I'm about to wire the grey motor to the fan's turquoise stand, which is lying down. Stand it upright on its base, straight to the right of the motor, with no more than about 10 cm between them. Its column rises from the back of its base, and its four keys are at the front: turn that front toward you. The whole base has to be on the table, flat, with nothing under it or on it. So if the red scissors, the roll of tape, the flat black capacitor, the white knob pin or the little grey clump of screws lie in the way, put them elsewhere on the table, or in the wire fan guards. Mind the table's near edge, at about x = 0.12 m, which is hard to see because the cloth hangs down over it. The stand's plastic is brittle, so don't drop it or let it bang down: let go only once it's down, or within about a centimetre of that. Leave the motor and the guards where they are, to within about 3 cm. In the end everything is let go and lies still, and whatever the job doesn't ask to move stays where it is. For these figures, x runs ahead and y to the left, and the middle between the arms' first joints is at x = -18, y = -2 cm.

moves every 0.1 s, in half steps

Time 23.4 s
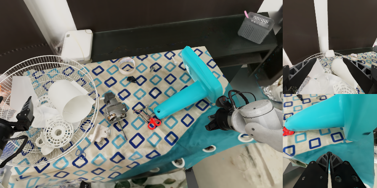C561 R570683325476588541587501549000e629586251 L408630318502527596600501498082e447657206

R610526548504494499500
R584538546502498498500e496496519
R541542526e495504530
R522538511
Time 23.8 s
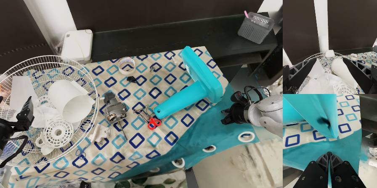C561 R584690332475587542586500551000e629585251 L408630318502527596600501498082e447657206

R504522501500500500540
R504508499500500500540
R502502498500500500540
R502502498500500498521
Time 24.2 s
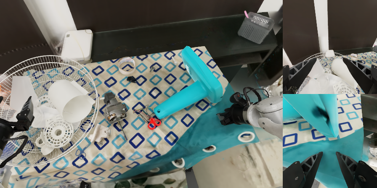C561 R584691332474587542586500551042e629586253 L408630318502527596600501498082e447657206

R502502498500500498508
hold
hold
hold
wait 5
